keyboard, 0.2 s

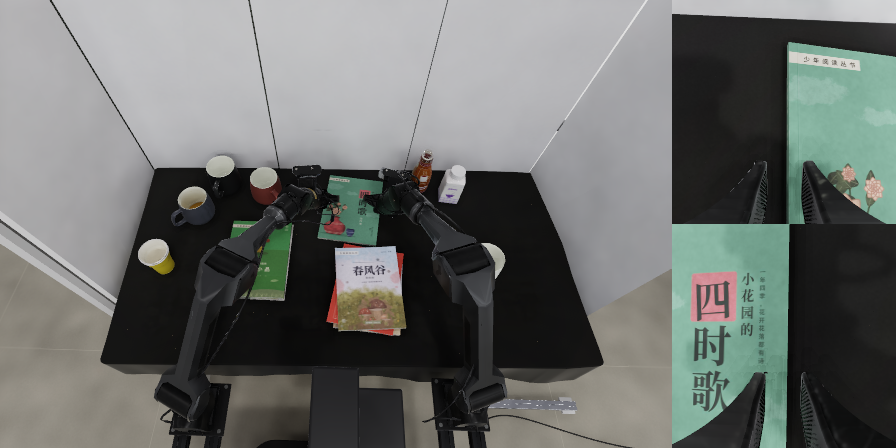R 144 939 631, -13 89 43, 97 21 -15, 19. L -33 934 661, 26 78 56, 97 -21 -15, 20. Camera 970, 1 85 52, 100 -1 0

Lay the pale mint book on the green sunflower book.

R> f5 w1 x1 L> f6 x1
